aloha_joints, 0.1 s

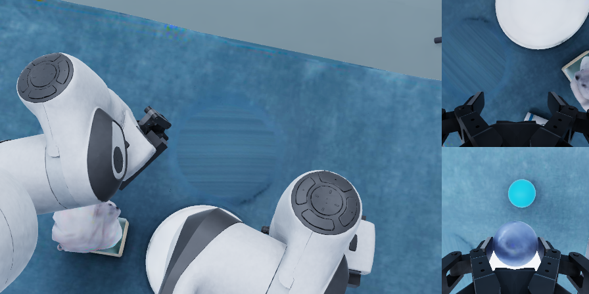R joints -36 -56 70 -161 60 116 29, 299 -100 164, -1 -1 -100, -100 0 1, 58. L joints 33 -8 -44 -153 -33 152 100, 427 165 144, 9 -19 -98, -79 59 -19, 85. Camera 141 -24 1003, 36 7 -93, 18 -98 0
[0.576, -0.131, -0.765, -2.678, -0.570, 2.647, 1.742, 1.00, -0.630, -0.980, 1.222, -2.809, 1.041, 2.017, 0.508, 0.69]

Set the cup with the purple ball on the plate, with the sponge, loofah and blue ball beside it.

[0.585, -0.141, -0.699, -2.687, -0.747, 2.639, 1.763, 1.00, -0.630, -0.980, 1.222, -2.809, 1.041, 2.017, 0.508, 0.22]
